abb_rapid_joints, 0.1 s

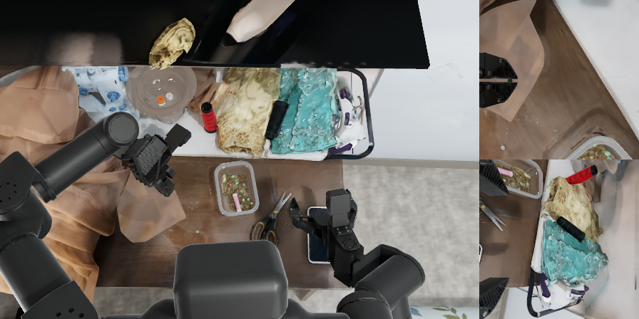R joints 26 -21 -16 -160 -58 72 -28, 363 -203 174, 79 17 -59, 19 -98 -4, 108. L joints -76 42 -85 -87 130 77 53, 409 197 62, 1 0 -100, -54 -84 0, 6. Camera -8 -29 1223, 40 2 -91, 1 -100 -1
T_ROB_R: MoveAbsJ [26.1,-20.8,-16.1,-160.1,-57.5,72.4,-27.7], vmax, fine, tool0;
T_ROB_R: g_MoveTo 108.0;
T_ROB_L: MoveAbsJ [-75.9,42.5,-85.1,-86.6,129.7,76.8,52.8], vmax, fine, tool0;
T_ROB_L: g_MoveTo 6.5;

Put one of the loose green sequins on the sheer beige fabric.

T_ROB_L: MoveAbsJ [-75.3,45.5,-85.6,-88.2,123.9,76.9,46.6], vmax, fine, tool0;
T_ROB_L: g_MoveTo 0.0;
